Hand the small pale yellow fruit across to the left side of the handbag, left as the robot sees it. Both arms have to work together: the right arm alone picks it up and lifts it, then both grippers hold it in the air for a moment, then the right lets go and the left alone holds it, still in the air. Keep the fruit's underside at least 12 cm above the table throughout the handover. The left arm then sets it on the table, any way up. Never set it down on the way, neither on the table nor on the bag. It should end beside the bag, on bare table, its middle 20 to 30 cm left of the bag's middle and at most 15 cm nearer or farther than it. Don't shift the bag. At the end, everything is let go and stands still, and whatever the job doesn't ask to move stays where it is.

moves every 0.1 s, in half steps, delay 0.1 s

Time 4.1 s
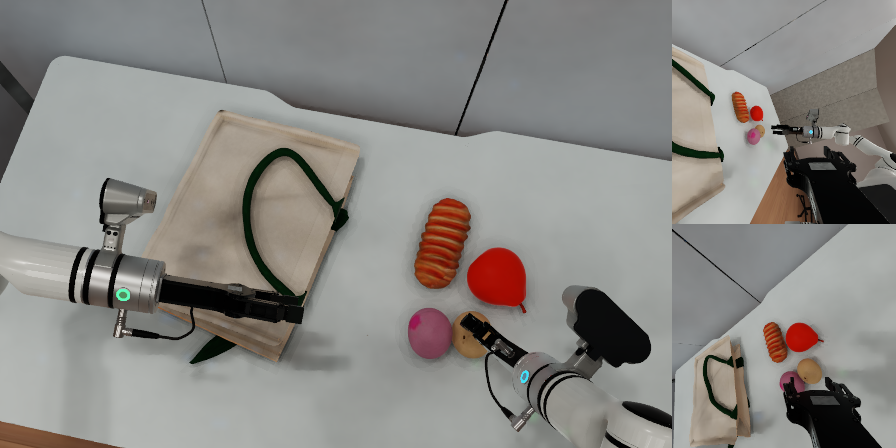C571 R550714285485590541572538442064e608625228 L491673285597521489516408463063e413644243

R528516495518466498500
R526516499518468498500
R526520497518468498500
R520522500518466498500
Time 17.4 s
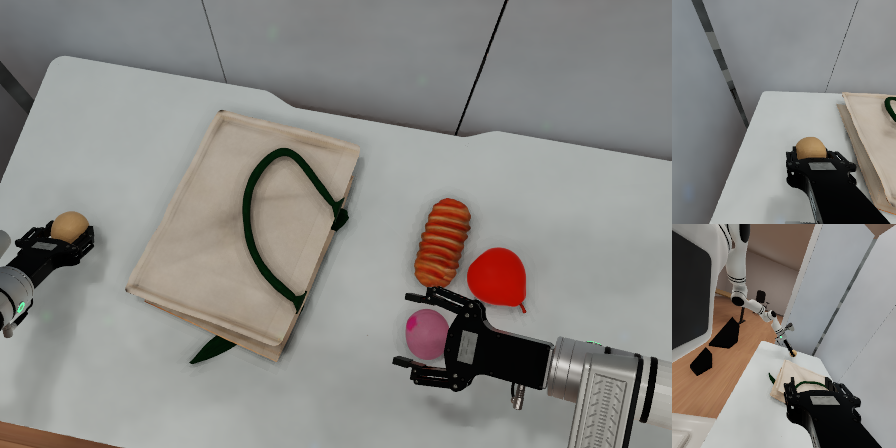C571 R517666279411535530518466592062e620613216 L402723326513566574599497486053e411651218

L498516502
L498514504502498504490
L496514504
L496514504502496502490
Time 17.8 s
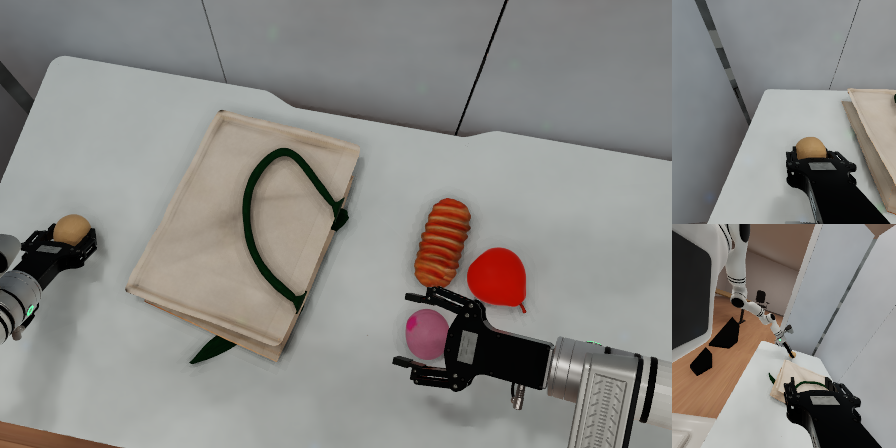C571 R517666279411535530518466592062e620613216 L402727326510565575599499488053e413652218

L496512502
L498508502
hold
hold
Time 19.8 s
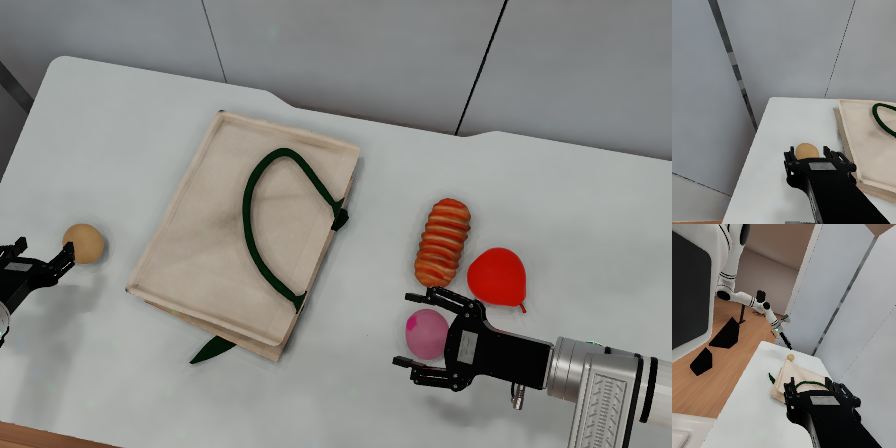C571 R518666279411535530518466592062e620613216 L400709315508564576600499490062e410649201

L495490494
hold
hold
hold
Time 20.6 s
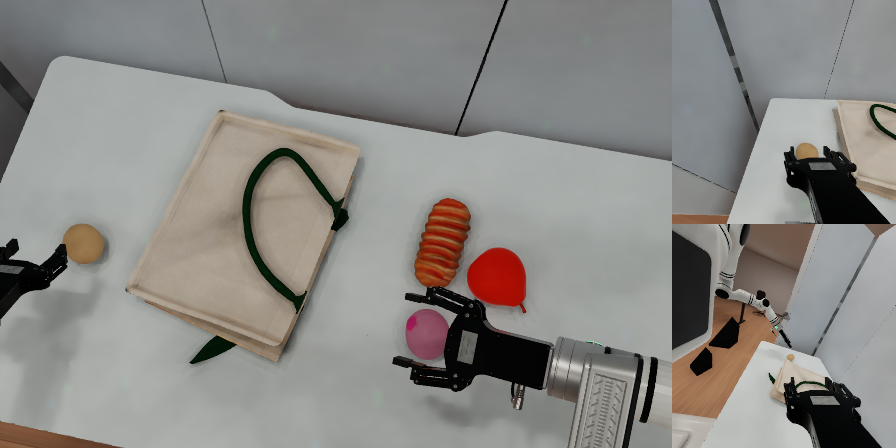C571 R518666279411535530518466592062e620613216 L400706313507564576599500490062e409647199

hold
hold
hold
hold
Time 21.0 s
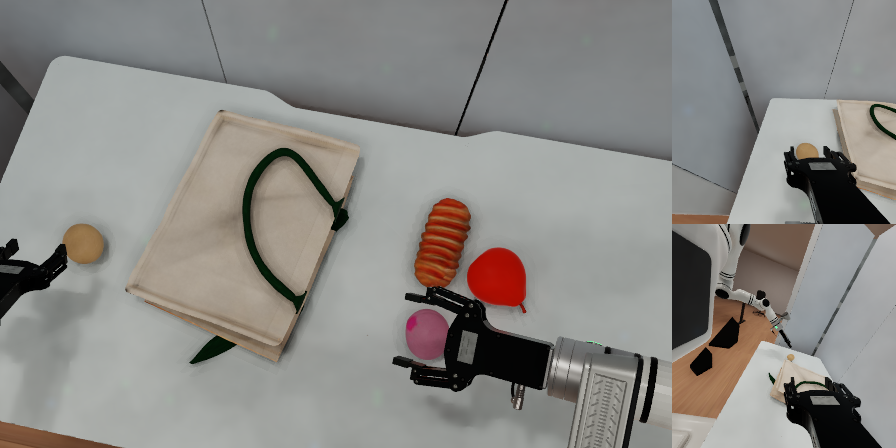C571 R518666279411535530518466592062e620613216 L400706313507564576599500490062e409647199

hold
hold
hold
hold
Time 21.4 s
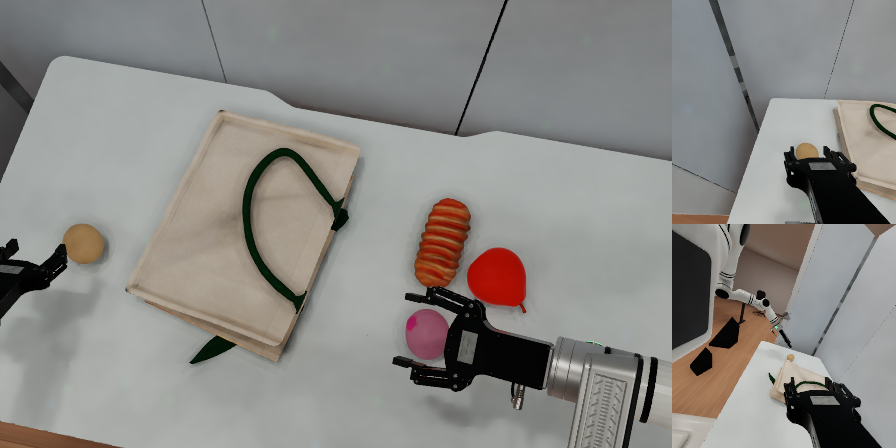C571 R518666279411535530518466592062e620613216 L400706313507564576599500490062e409647199

done
